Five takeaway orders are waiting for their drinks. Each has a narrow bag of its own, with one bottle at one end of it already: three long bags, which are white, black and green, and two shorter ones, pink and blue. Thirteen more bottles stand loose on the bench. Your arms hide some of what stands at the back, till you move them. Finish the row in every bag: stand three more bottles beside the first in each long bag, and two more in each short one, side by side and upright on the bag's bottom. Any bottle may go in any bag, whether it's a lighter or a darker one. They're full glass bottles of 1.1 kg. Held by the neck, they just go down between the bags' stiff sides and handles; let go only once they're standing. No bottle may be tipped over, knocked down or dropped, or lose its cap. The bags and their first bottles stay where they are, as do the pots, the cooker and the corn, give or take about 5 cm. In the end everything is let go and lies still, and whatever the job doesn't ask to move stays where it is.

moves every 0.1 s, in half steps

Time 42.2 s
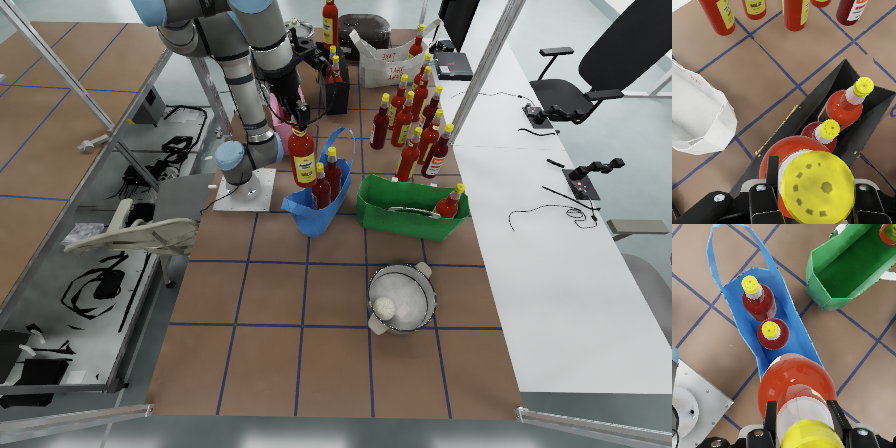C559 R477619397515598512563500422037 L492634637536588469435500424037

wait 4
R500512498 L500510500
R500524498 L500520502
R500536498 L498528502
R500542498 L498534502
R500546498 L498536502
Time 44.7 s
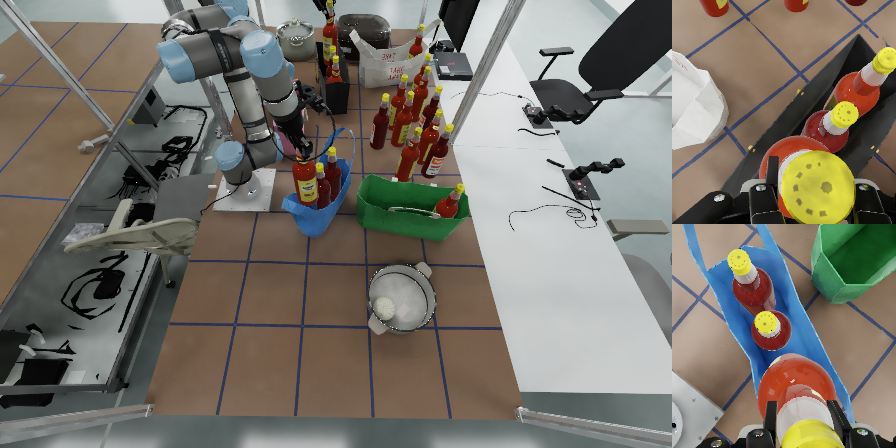C559 R477646397515598512563500422037 L491656638536588469435500424037

R502548498 L500540498
R500550498 L500540500
R500550500 L500540500
R500550500 L500540500
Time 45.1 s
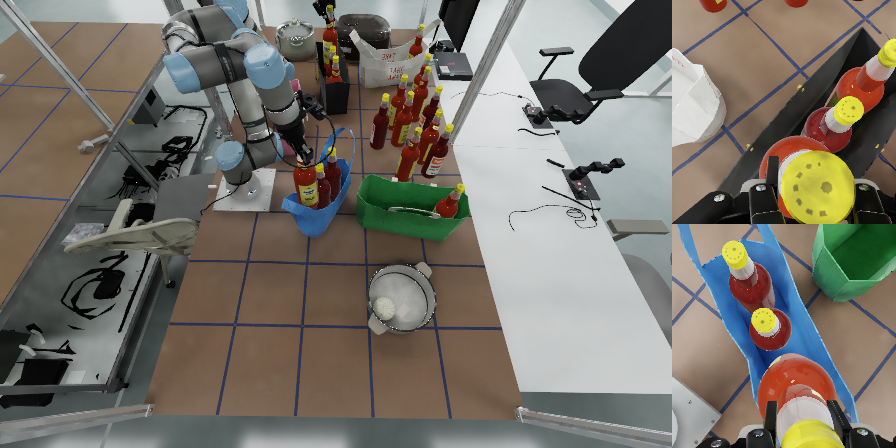C559 R477652397515598512563500422037 L491661638536588469435500424037

R500550500 L500540500
R500550500 L500540500
R500550500 L500540500
R502550500 L500540500
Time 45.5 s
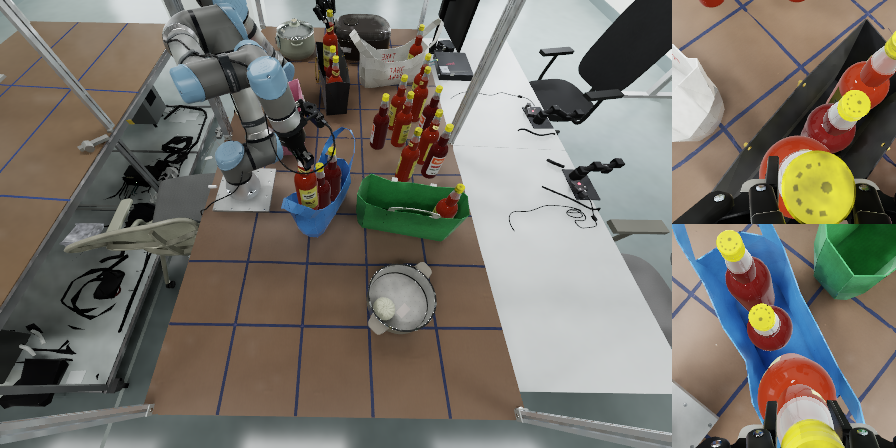C559 R477658397515598512563500422037 L491666638536588469435500424037

R502550500 L500540500
R502550498 L500540500
R500550498 L500540498
R500550498 L500540498
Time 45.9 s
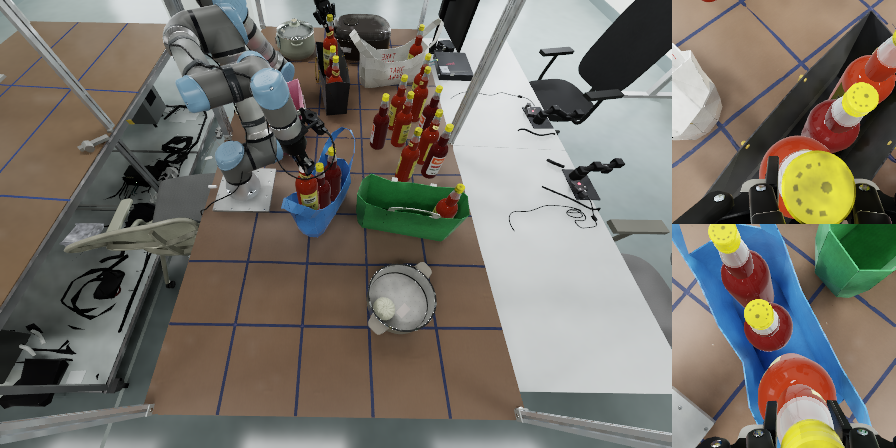C559 R477664397515598512563500422037 L491671638536588469435500424037

R500550500 L500540498
R500550500 L500540500
R500548500 L500540500
R500548500 L500540500
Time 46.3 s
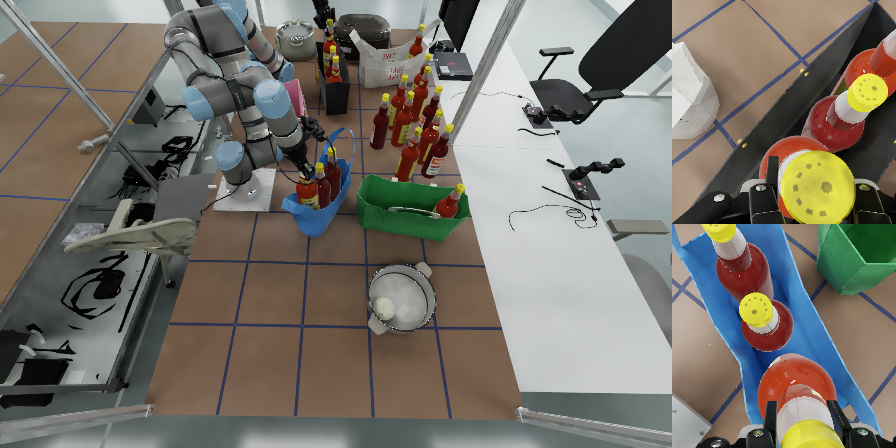C559 R477670397515598512563500422037 L491675638536588469435500424037

R500548500 L500540500
R502550498 L500540500
R502550498 L500540500
R502550498 L500540500
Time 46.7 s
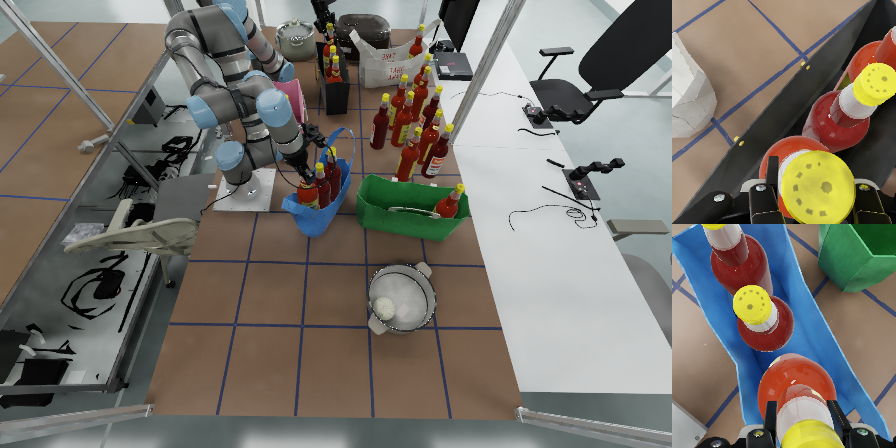C559 R477676397515598512563500422037 L491680638536588469435500424037

R500550500 L500540500
R500550500 L500540500
R500548500 L502538500
R500540500 L502532500
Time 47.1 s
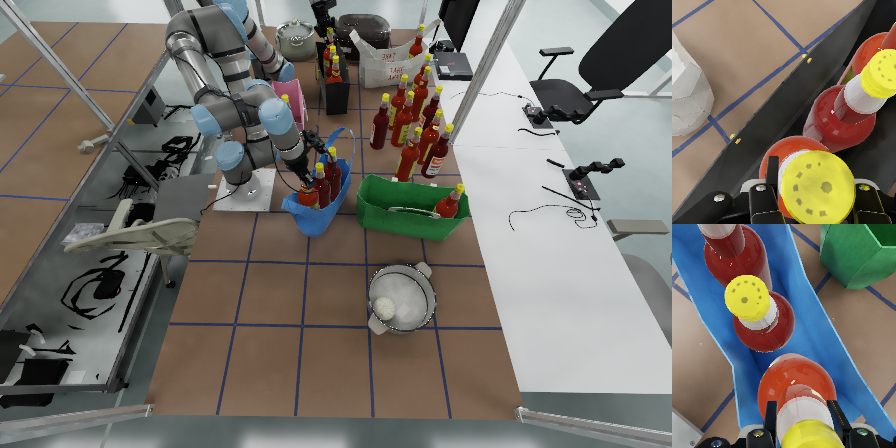C559 R477682397515598512563500422037 L491685638536588469435500424037

R502536500 L502528500
R502532498 L500526498
R502532498 L500524498
R500530498 L500524498
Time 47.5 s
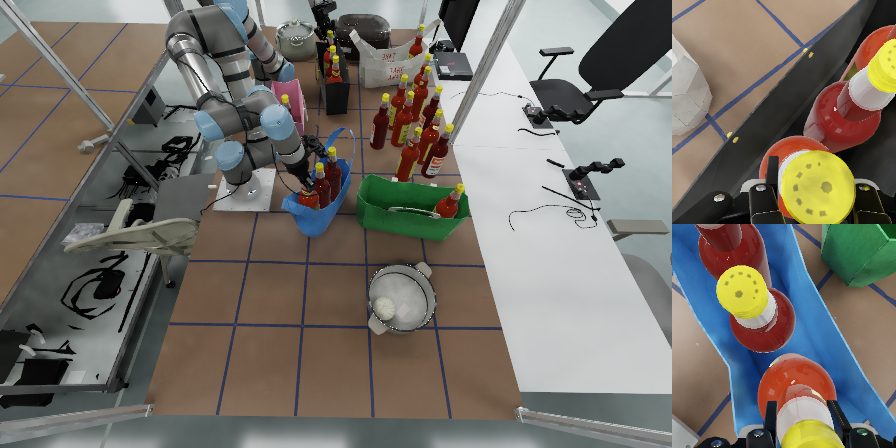C559 R477686397515598512563500422037 L491688638536588469435500424037

R500528498 L500522500
R500526500 L500520500
R500524500 L500520500
R500522500 L500518500
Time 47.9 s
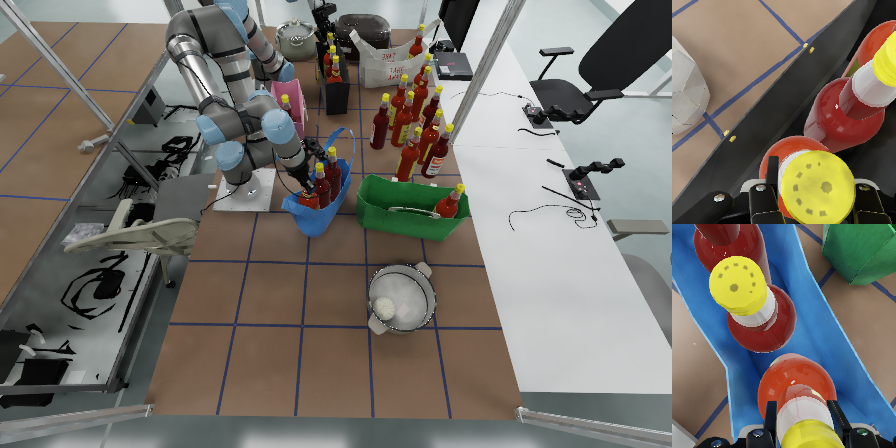C559 R477689397515598512563500422037 L491690638536588469435500424037

R500520498 L500516500
R502518498 L500514500
R502516498 L500512500
R502514498 L500510500
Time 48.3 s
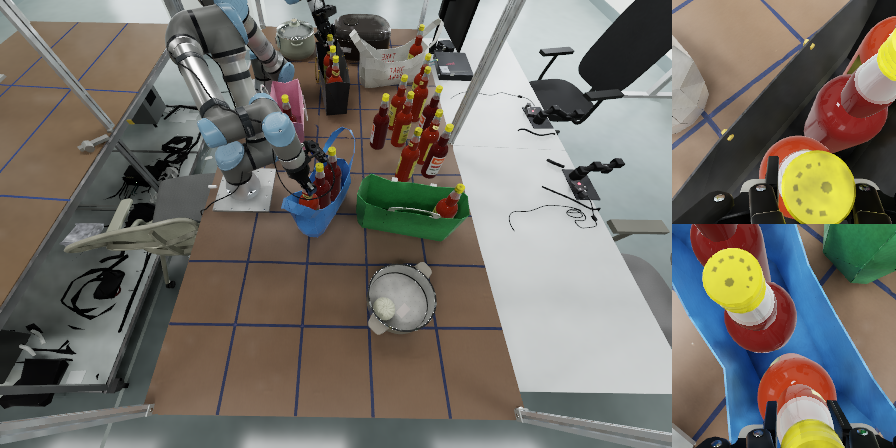C559 R477691397515598512563500422037 L491692638536588469435500424037

R500512500 L500510500
R500512500 L500510500
R500510500 L500508500
R500510500 L500508500
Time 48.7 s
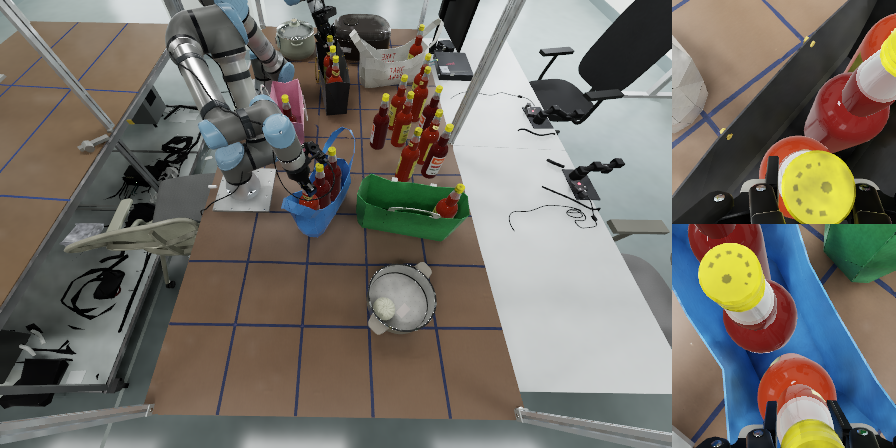C559 R477692397515598512563500422037 L491693638536588469435500424037

R500508498 L500506500
R502510498 L500506500
R502510498 L500506500
R502510498 L500506500
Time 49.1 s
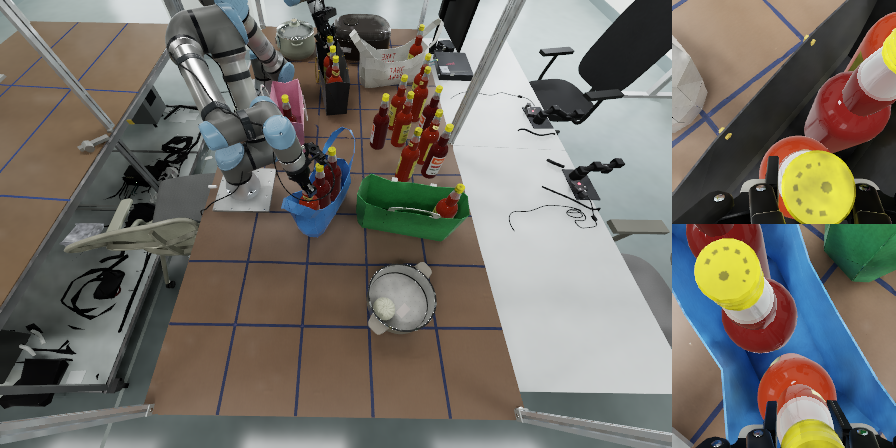C559 R477693397515598512563500422037 L491694638536588469435500424037

R500510500 L500508500
R500506500 L500506500
R500506500 L500506500
R500506500 L500506500
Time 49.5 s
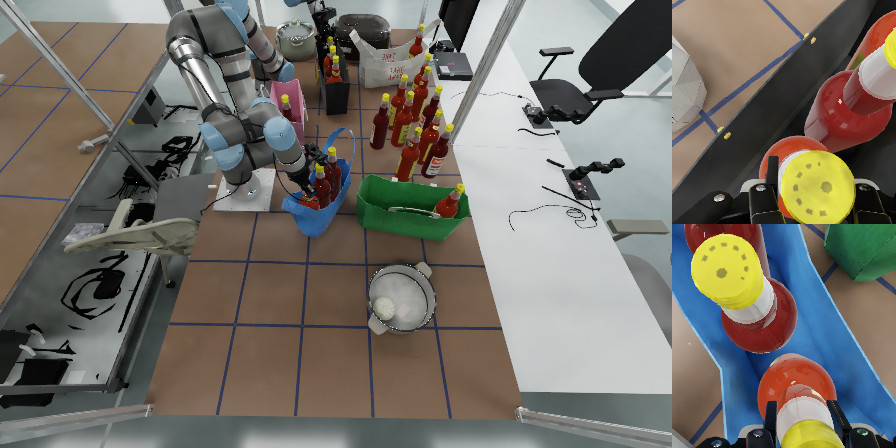C559 R477694397515598512563500422037 L491695638536588469435500424037

R500506498 L500504500
R500506498 L502506500
R500506498 L500504500
R500504500 L500504500
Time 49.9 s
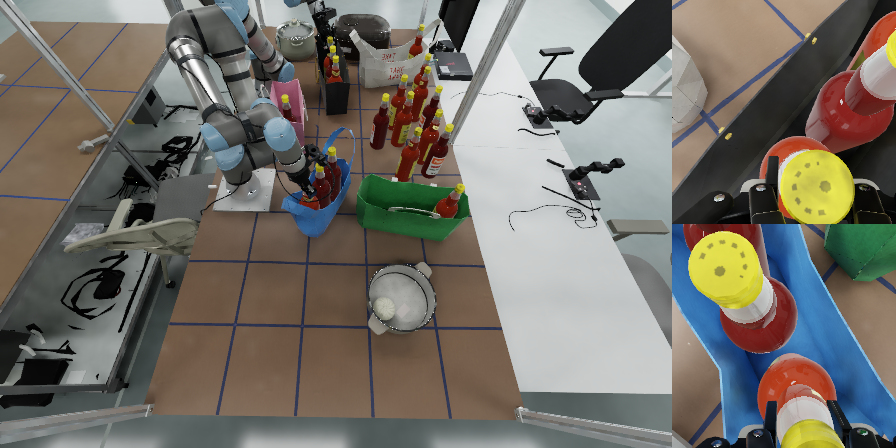C559 R477695397515598512563500422037 L492695638537588470435501424037

L498504500
L498504500
L498504500
L498504500
L498504500
L498504500
R500502500500500500529 L498504500498500502529
R500502500500500500529 L498504500498500502529
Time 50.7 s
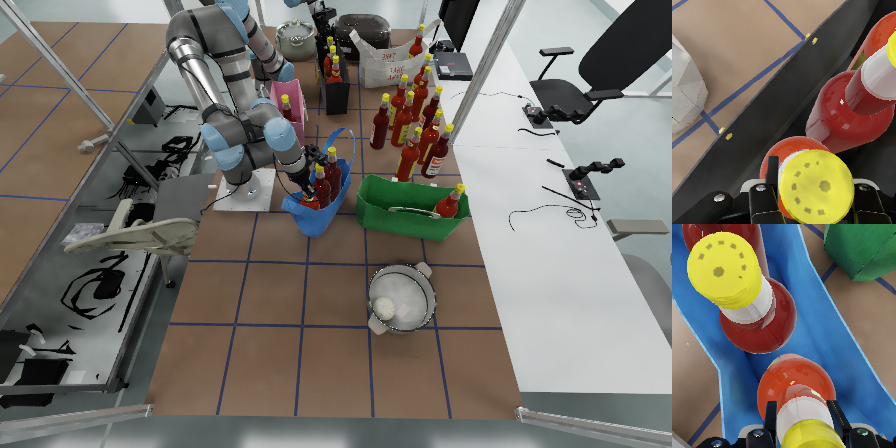C559 R477695397515598512563500422037 L492695638537588469435501424037

R500500500500500500529 L498502500498500502529
R500500500500500500529 L498500500498500502529
R504484504502500500522 L502486496498500500528
R510472508502500500508 L506470494500500500512
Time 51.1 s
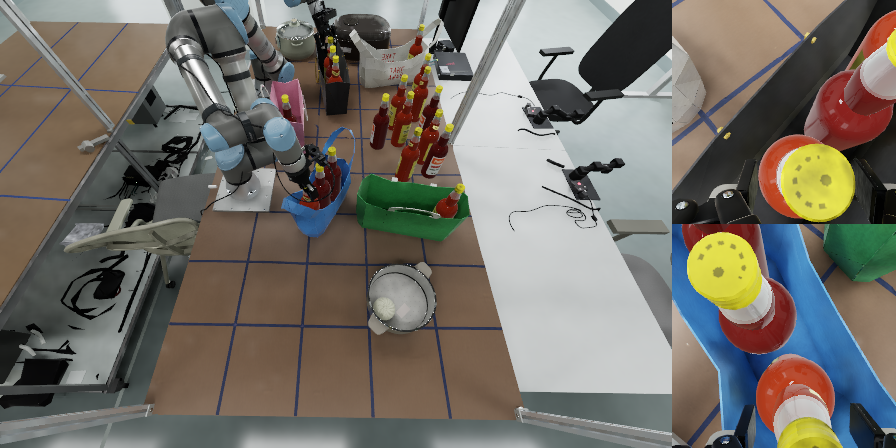C559 R477694397515598512563500422066 L492695638536588469435500424066

R520442517 L514442488
R531420525 L522416481
R547394537 L543392467
R561376546500502500500 L561374452
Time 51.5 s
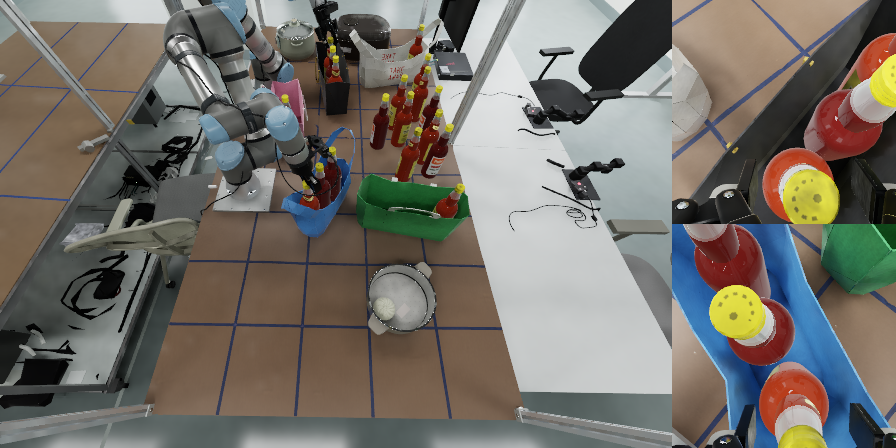C559 R481686399515598512563500422065 L494686635537588469435500424065

R571382550502504500500 L575380446
R577392552502506498500 L581390442
R571416546502508498500 L573414448
R561434540502508498500 L565434454
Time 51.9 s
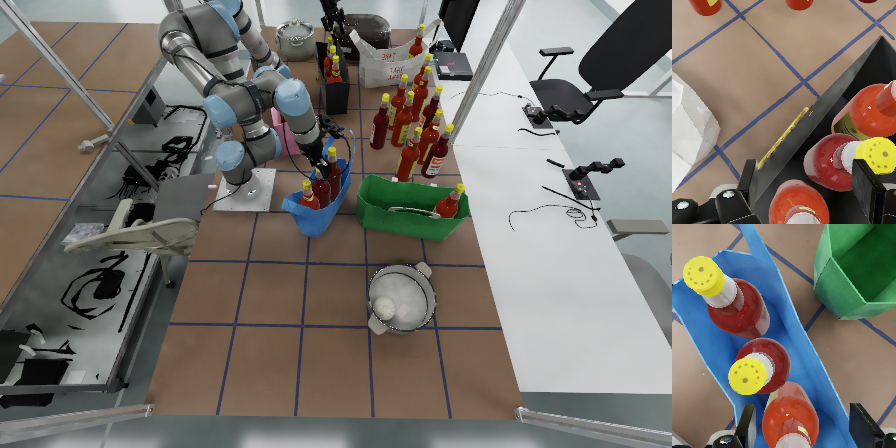C559 R489673405516598512561500421065 L503673629537588469435500424065

R543458529502506498500 L545456469
R526474517 L530474481
R514488510 L516486490
R508494504 L508494496
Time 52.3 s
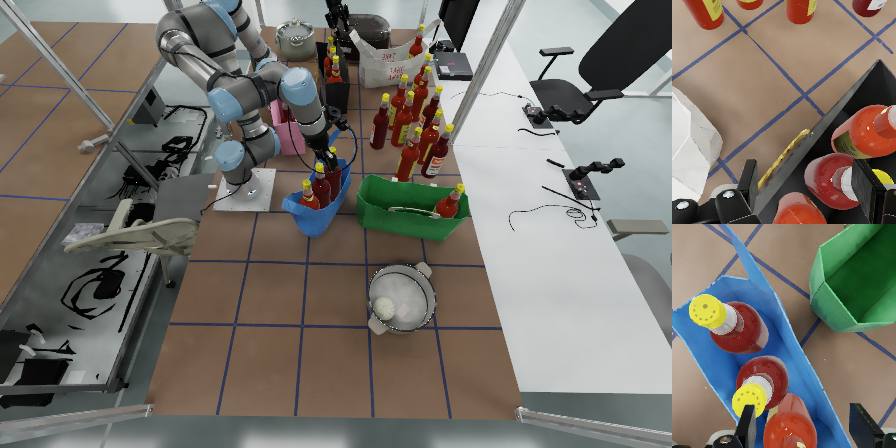C559 R493669408517598512559500420065 L507669626537588469435500424065

R504498502 L504496498
hold
hold
hold
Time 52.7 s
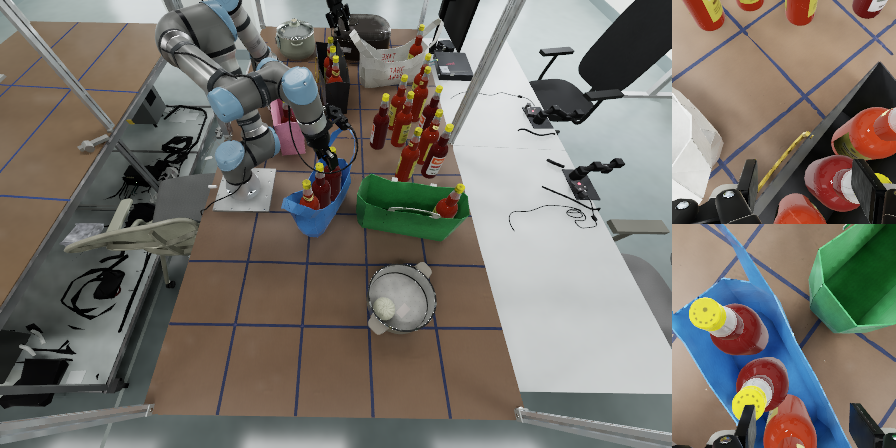C559 R494668408517598513559500419065 L508668626536588469435500424065

hold
L502502498
L514498490500500504500
L531494475500500506500
L557490457502498510500
L582486432504498514500
L608486403506496516500
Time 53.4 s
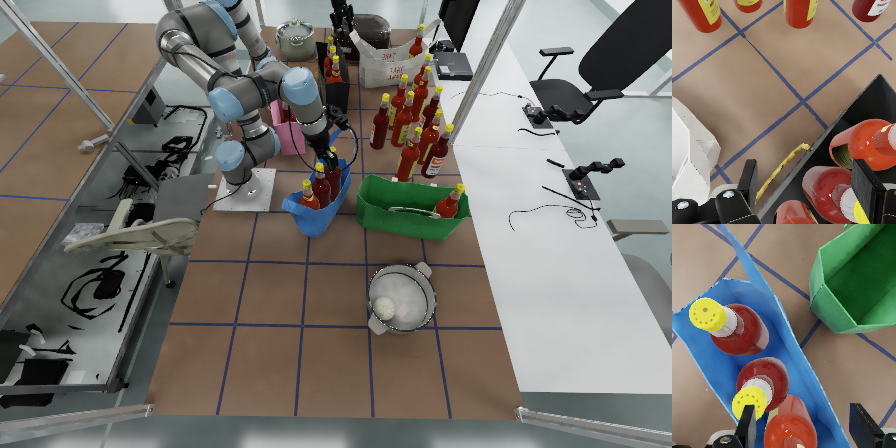C559 R494668408517598513559500419065 L514667621533589470436498424065

L631488371508494516500
L646492334508490516500
L657498296510488514500
L622502331508490510500
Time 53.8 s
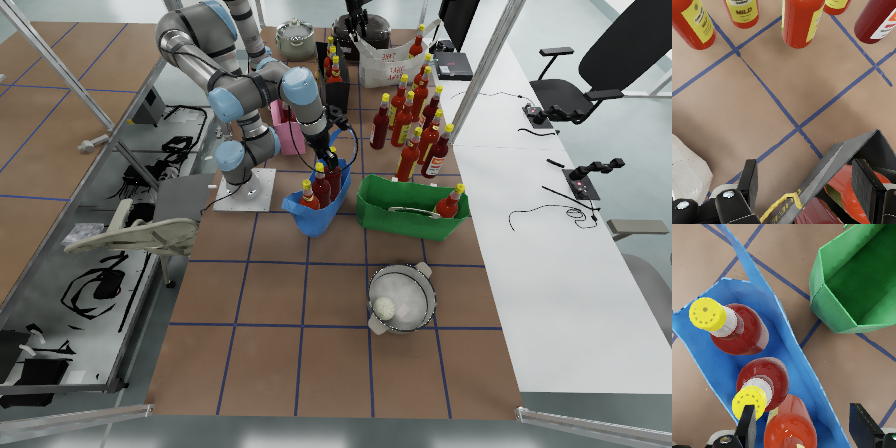C559 R494668408517598513559500419065 L530666604527593474438496421065

L619508299508490506500
L612516269506488502500
L585514310504490500500
L580522276504490498500
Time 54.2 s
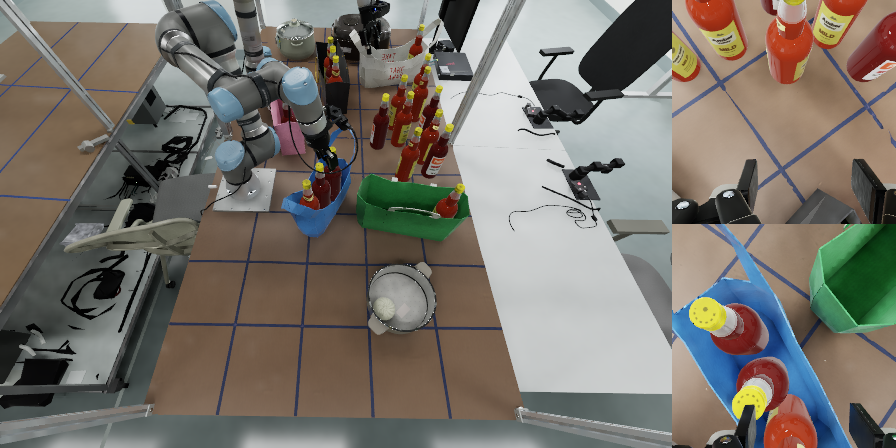C559 R494668408517598513559500419065 L544667580527594478442498419065

L570528250504488498500
L551524297502492498500
L540528273502490496500
L526530267500490494500
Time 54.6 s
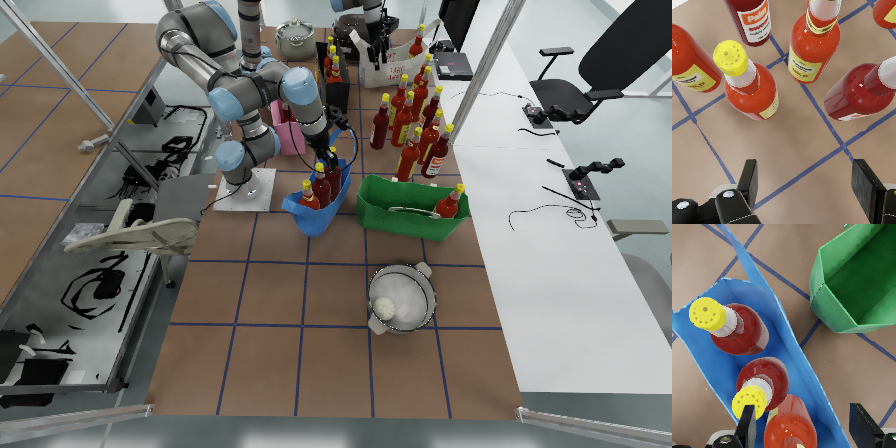C559 R494668408517598513559500419065 L551670553528594480445499416065

L516532264498490494500
L506530282498490494500
L500526328498492496500
L497518386498496496500
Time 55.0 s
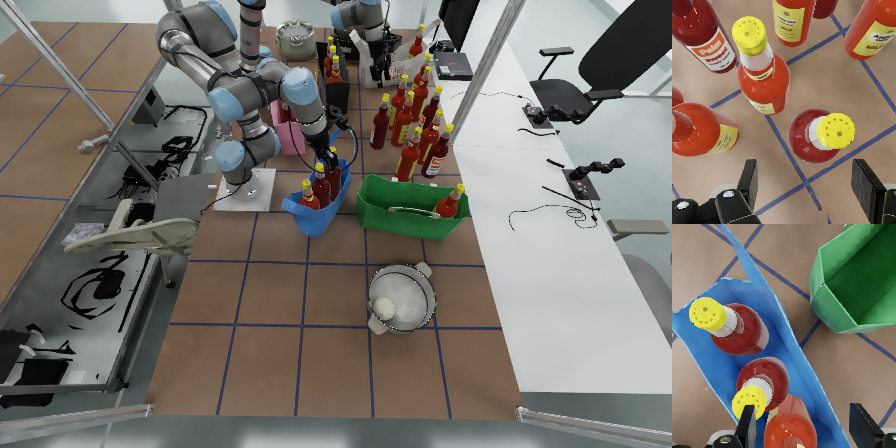C559 R494668408517598513559500419065 L552674528531593481449500414065

L496512432
L497506466
L500504484
L500502492
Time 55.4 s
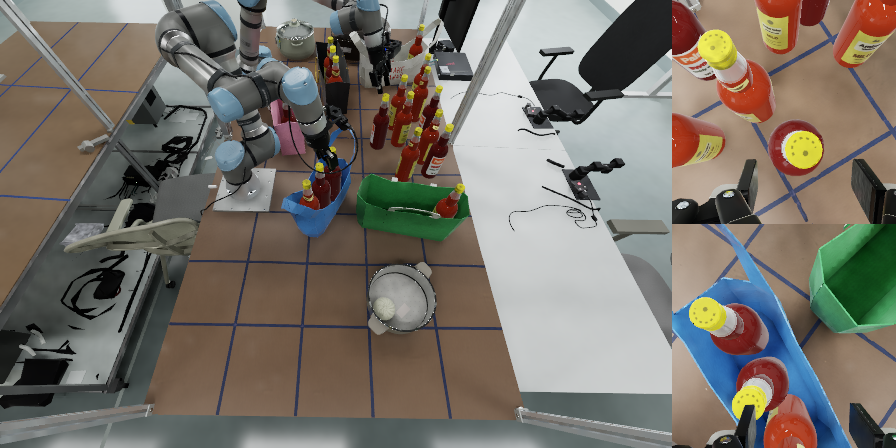C559 R494668408517598513559500419065 L552675522532593481449500414065

hold
hold
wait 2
R506500500
R520498499498502500500
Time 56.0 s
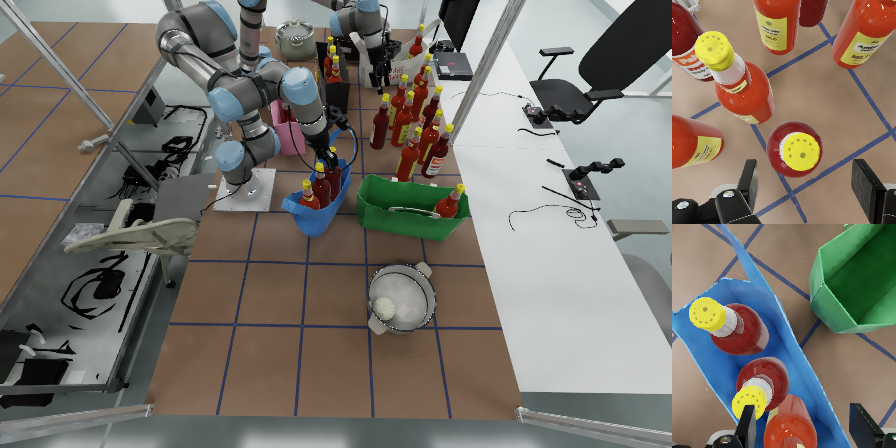C559 R494668408517598513559500419065 L552675521532593481449500414065

R544496501498506500500
R574494502496512498500
R606494507494518496500
R641494518494522494500
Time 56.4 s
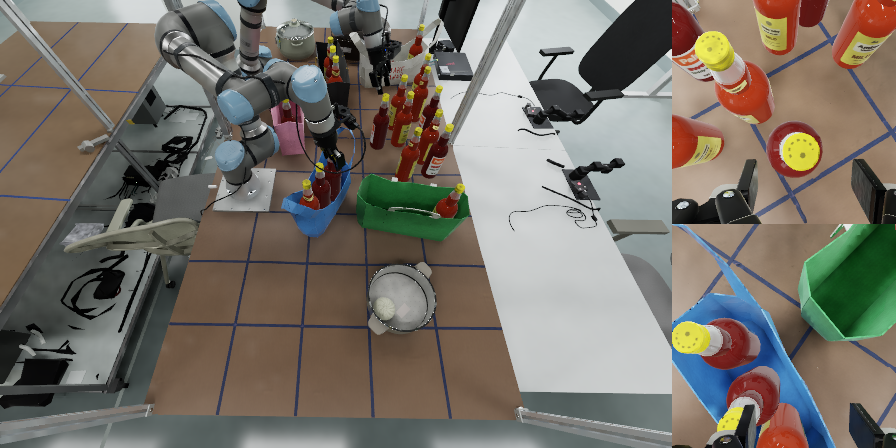C559 R502668408518598510556498417065 L552675521532593481449500414065

R669496534494528490500
R695498553496530488500
R716502576498534484500
R731508604500536482500
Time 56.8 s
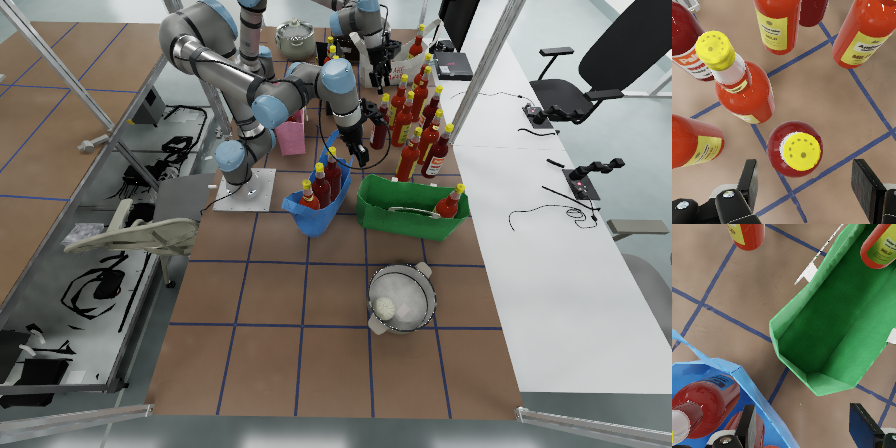C559 R524667413524597506545494411065 L552675522532593481449500414065

R736512632503536480500
R681512609504528484500
R677516629506528482500
R672520648509526480500
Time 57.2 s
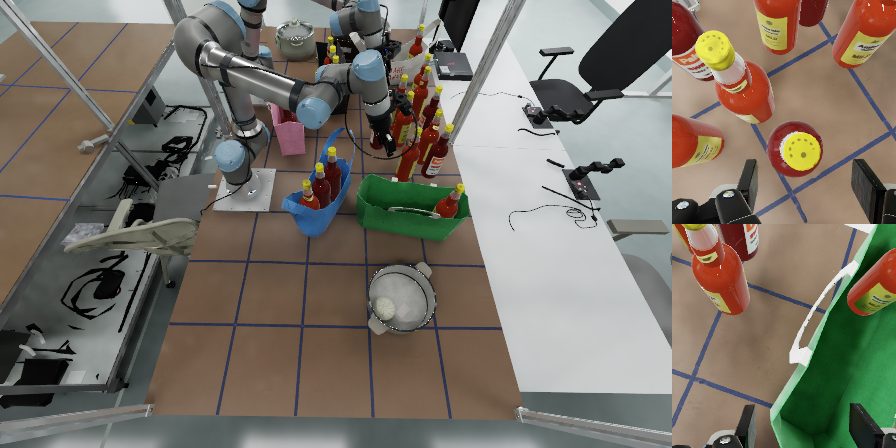C559 R548669427531595503532493406065 L552675522532593481449500414065

R674524670511528478500
R671526688515528478500
R655528690515526480500
R631526681516522482500
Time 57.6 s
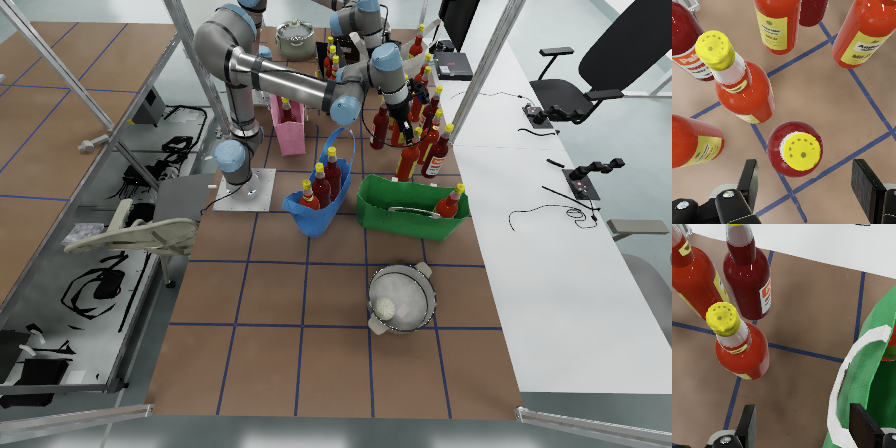C559 R568672448540592504521495402065 L552675522532593481449500414065

R602524655516518484500
R573518618512514488500
R546512579508508492500
R527508547504506496500
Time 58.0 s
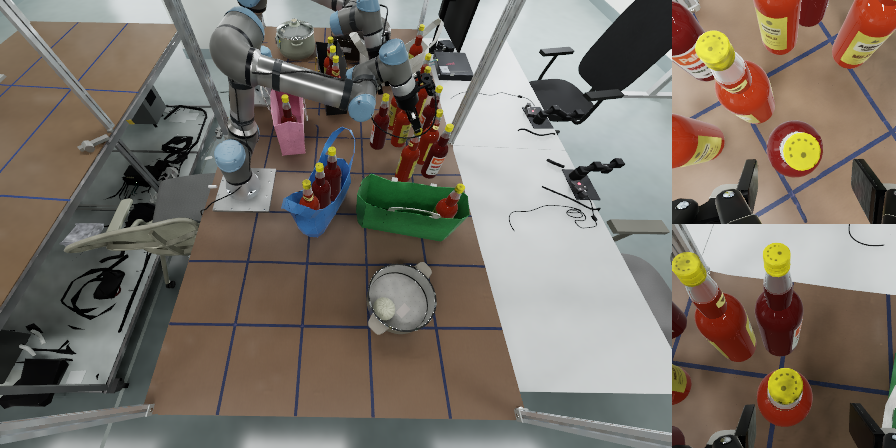C559 R578674463545589506514499401065 L552675522532593481449500414065

R515504524
R506502512
R504502506
hold
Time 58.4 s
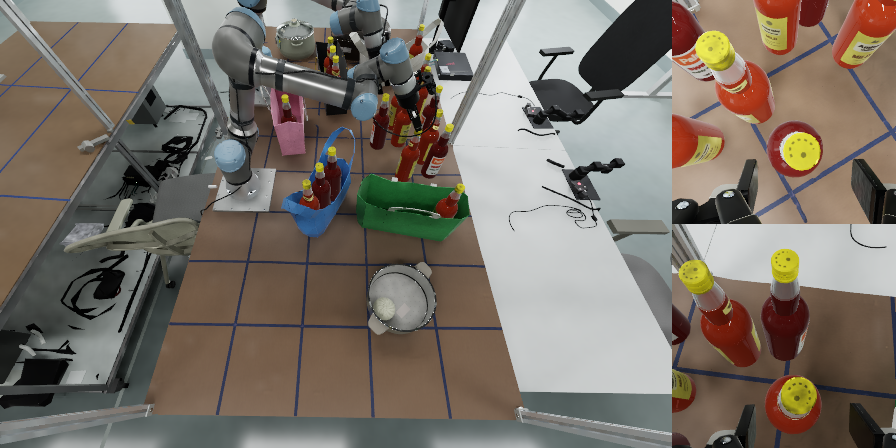C559 R579674466546589506513500401065 L552675522532593481449500414065

hold
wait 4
R502512498 L502510500
R504524500 L504522498
R506534500 L506534498
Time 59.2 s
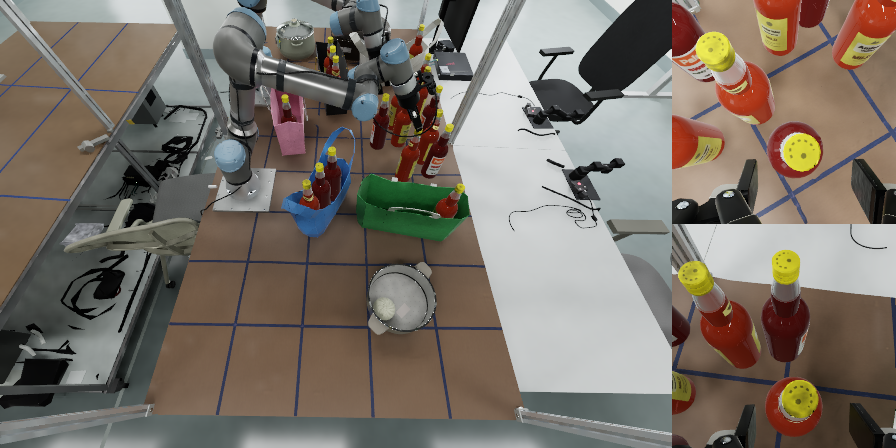C559 R580675466546589506513500401065 L552675521533592481449500414065

R506544500 L506544496
R508548500 L508550496
R508546500 L506548496
R508546502 L508548496
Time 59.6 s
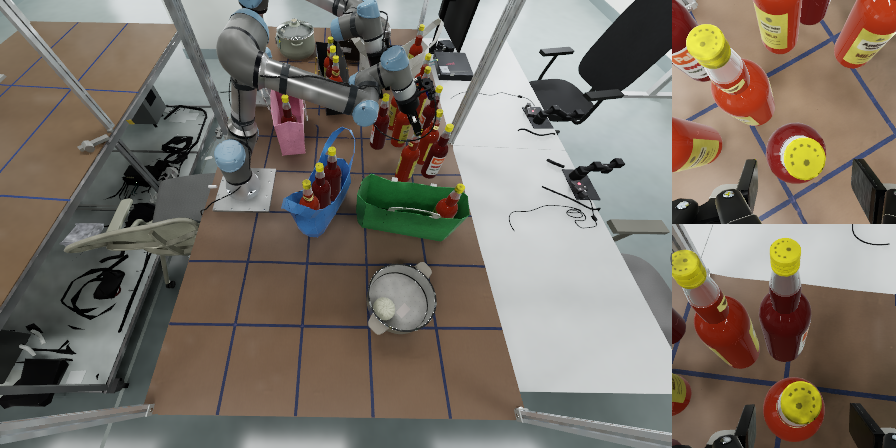C559 R581680466546589506513500401065 L553680521533592481449500414065

R508548502 L508550496
R508548502 L508552496
R510550502 L508552496
R510550502 L506554494
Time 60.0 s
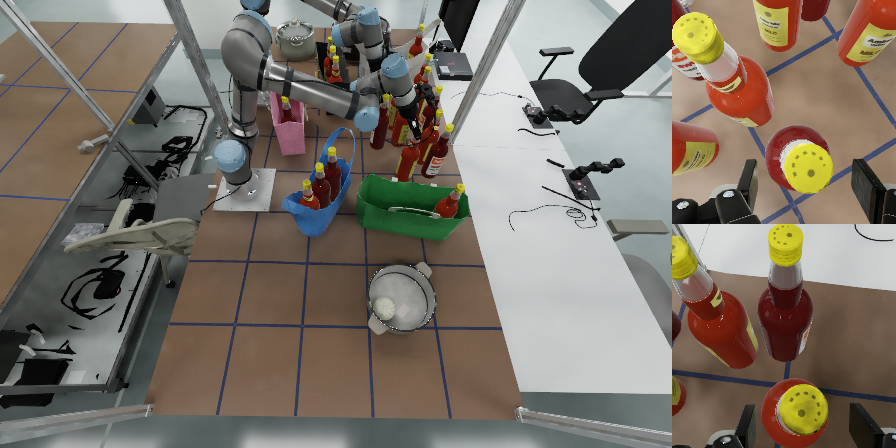C559 R582686466546589506513500401065 L554685521533592481449500414065

R510552502 L506554494
R506542502 L506544496
R506542502 L506544496
R506542502 L506544496
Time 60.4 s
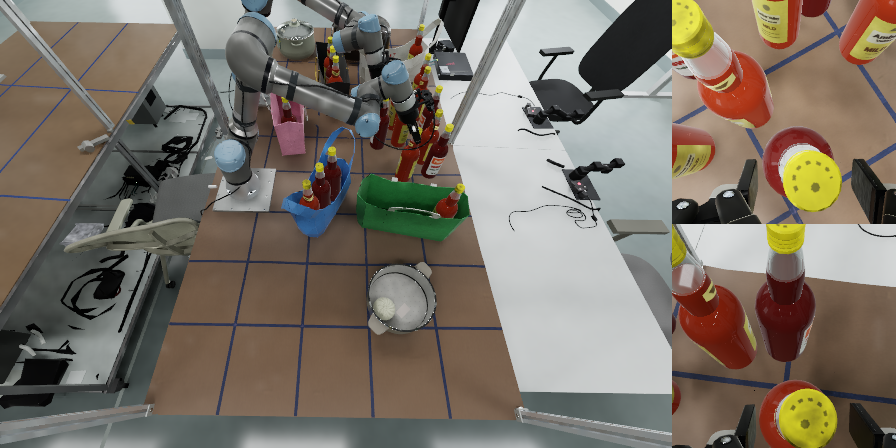C559 R583691466546589506513500401065 L555690520533592481449500414065

R506538502 L506540496
R506532502 L504534498
R504526500 L502530498
R502518500500500500460 L502522498500500502460
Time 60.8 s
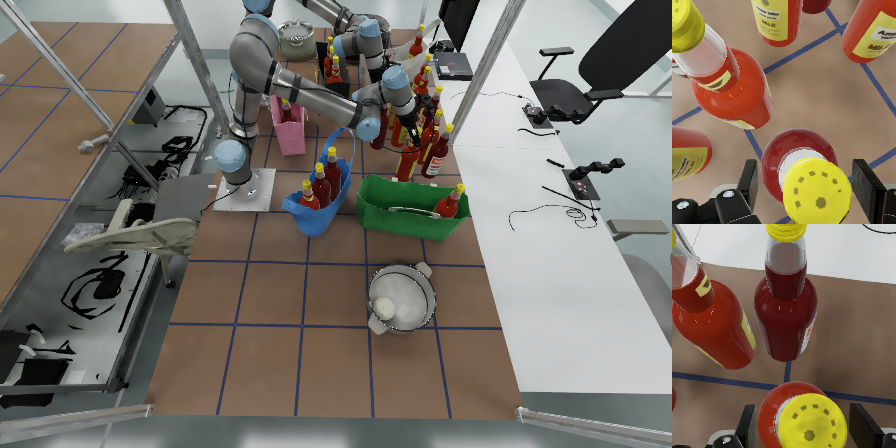C559 R584695466546588506513500401065 L555694520533592481449500414065

R500512500500500500460 L500516500500500502460
R500508500500500500460 L500512500500500502460
R498506500 L500508500
R498504500500500500460 L500506500500500500460
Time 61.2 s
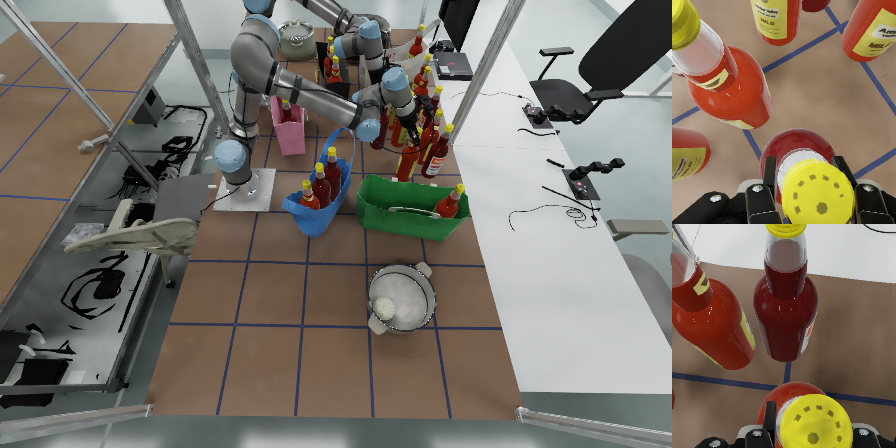C559 R585696466546588506513500401038 L556695519532593480449500414039

R498504500500500502461 L500506500500500500460
R498504500500500502462 L500506500502500500462
R498504500500500502462 L500506500502500500462
R498504500 L500506502502500502462
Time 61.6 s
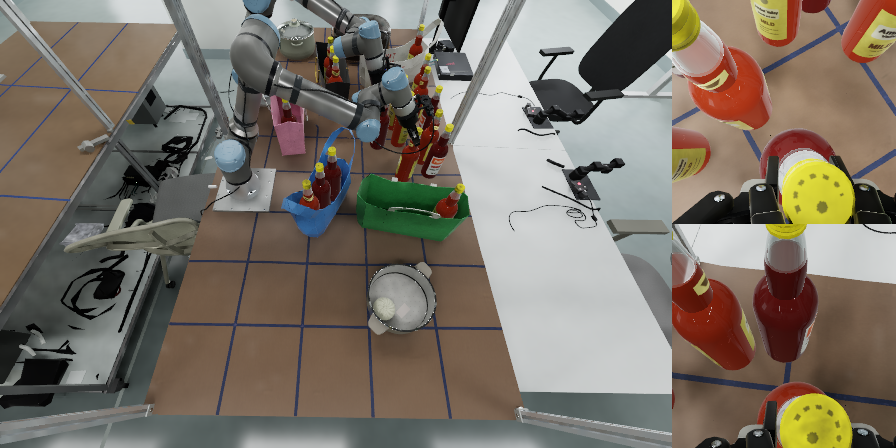C559 R585696466546588506513500401037 L556695519533592480449500414037

L498506502
L498506502
L498506502
L500506502
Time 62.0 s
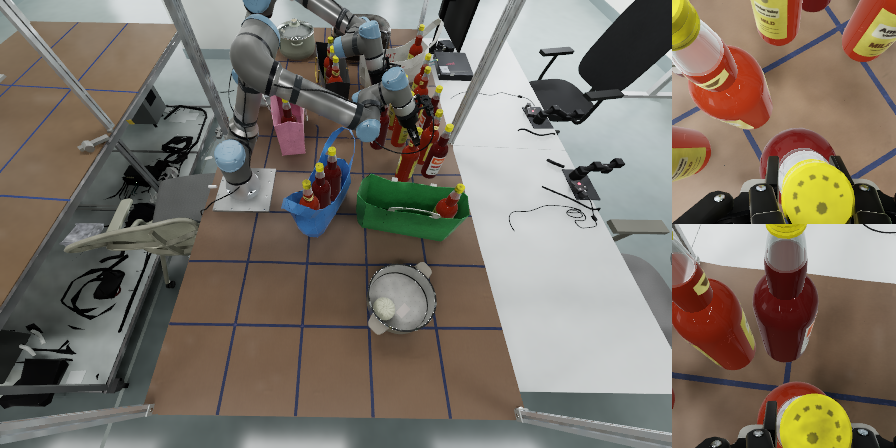C559 R584696466546588506513500401037 L556695519532593481449500414037

R498490500 L498492504
R498476498 L498476508
R498452494 L493450524
R500428490 L487424540500498500490
R501398478500502498490 L482392566
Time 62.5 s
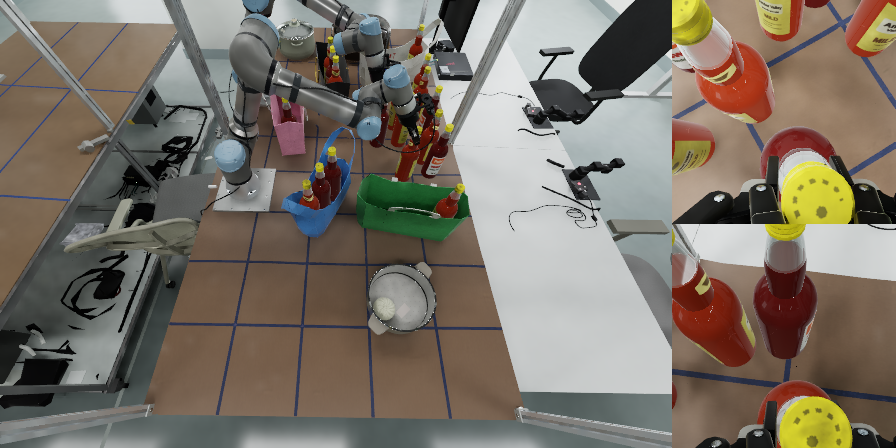C559 R584694466545589506513500401037 L555693521531593481449500414037

R503376468 L472372589
R503368454 L467364609
R503392462 L470396591
R503392454502502498490 L467396597
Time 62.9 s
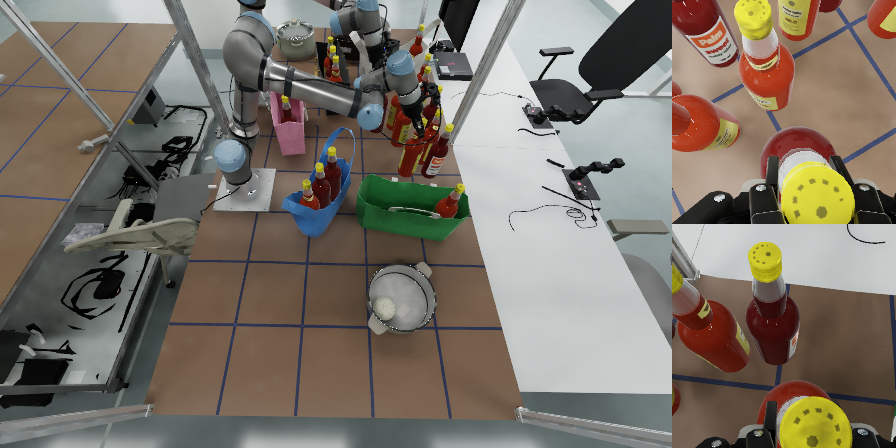C559 R584680461545589505512500401037 L551677533532593481450500414037

R503392446 L465396605
R504384434500504498490 L459388619
R504376422 L455380631500498498490
R502400436 L465406605
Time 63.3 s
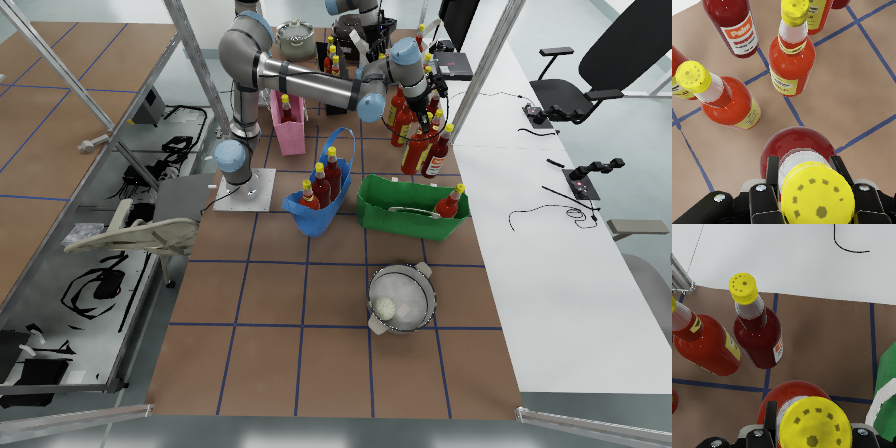C559 R585668454545589505511500401037 L547665546532593481450500413037

R502400432 L463406609
R502398424500504498490 L461406613
R502390412 L457398625
R503382398 L454390637
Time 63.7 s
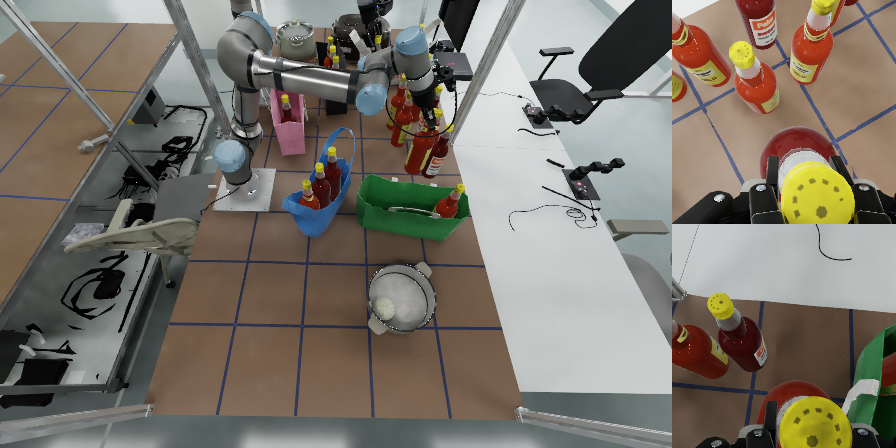C559 R585658445545589504510500400037 L543654560532593482451500413037

R502404418 L463412607
R502404412 L463408611500498498490
R502404406500502498490 L461406615
R503398392500504498490 L457398627
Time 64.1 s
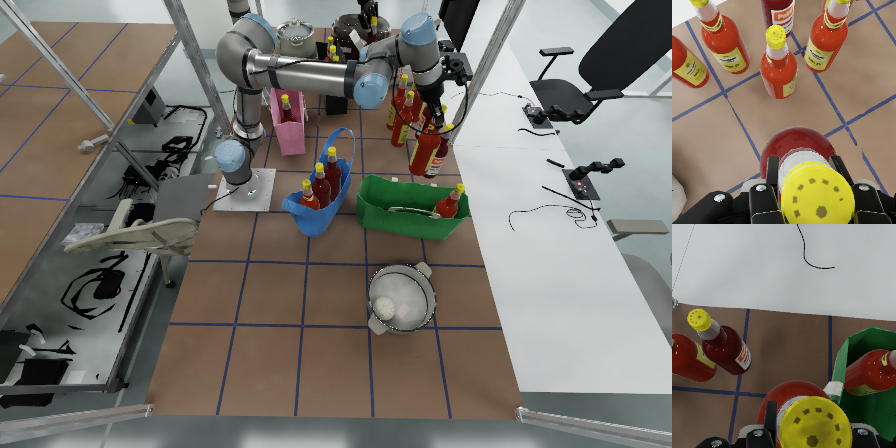C559 R586647434545589504509500400037 L538643574532593482451500413037

R505392378 L454390639
R504414404 L463412609
R503412398 L461412613
R503410392500504498490 L461410615500498500490
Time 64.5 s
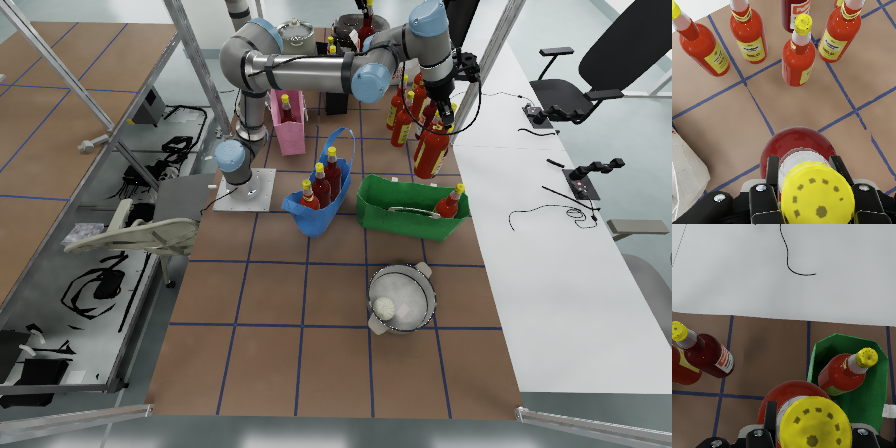C559 R586636421545589503507500400037 L533632589532593482451500413037

R503402378 L457402629
R503402376 L457402627
R503408380 L457408621
R501422400500502498490 L465422599
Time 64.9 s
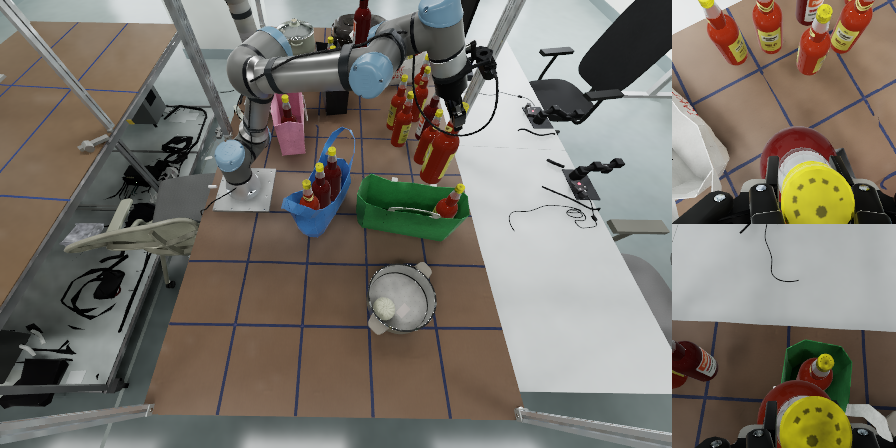C559 R587626407546589503506500400037 L528622604532593482452500412037

R502436418 L470436581
R501456446 L479456555
R499470466 L487470532
R500480482 L492482518
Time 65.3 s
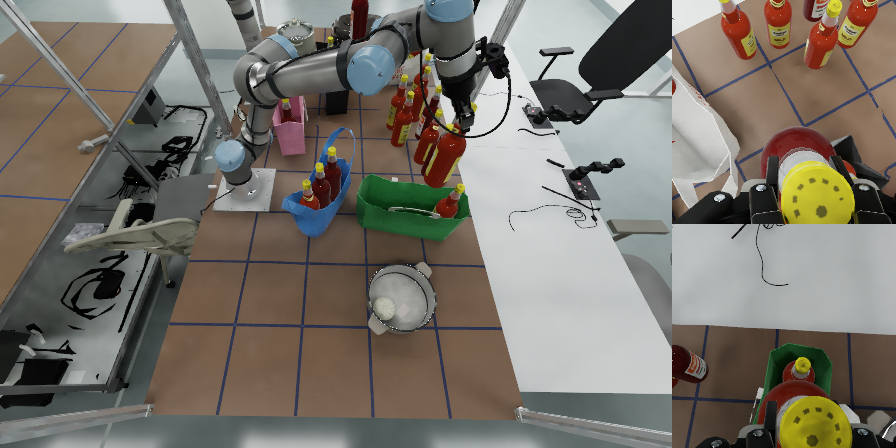C559 R587620399546589502505500400037 L526616612532593482452499412037

R498486492 L496488508
R498490496 L498492504
R498490500 L500492500
R500492500 L500494500
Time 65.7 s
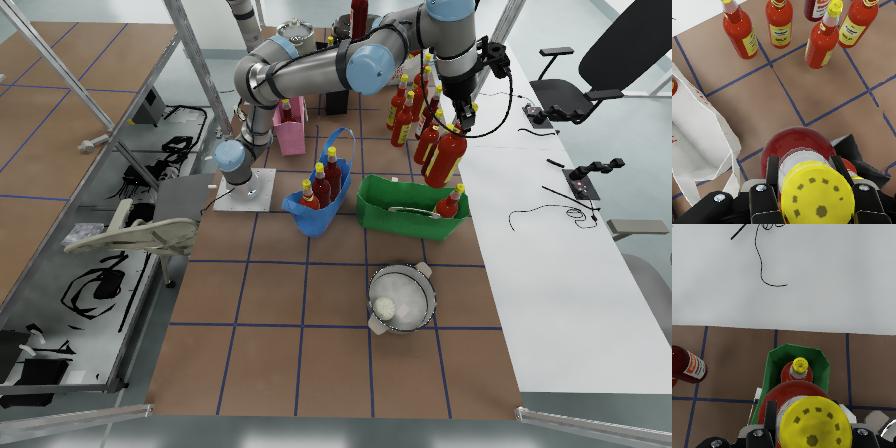C559 R587620398546589502505500400037 L525615613532593482452500412037

R500494500 L500496498
R500496502
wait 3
L496500512500498500490
L483502542500496500490
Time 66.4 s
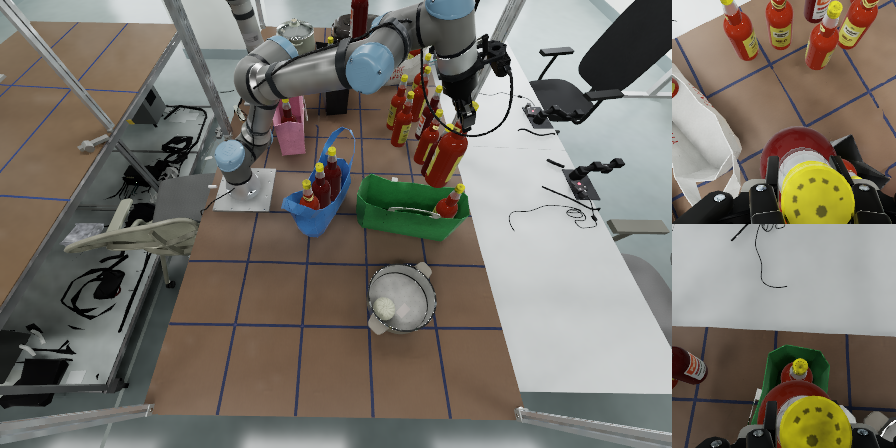C559 R587619398546589502505500400037 L525615613533593482452500412037

L464504585500490500490
L437508630500486502490
L408510666500482502490
L383514687500478502490
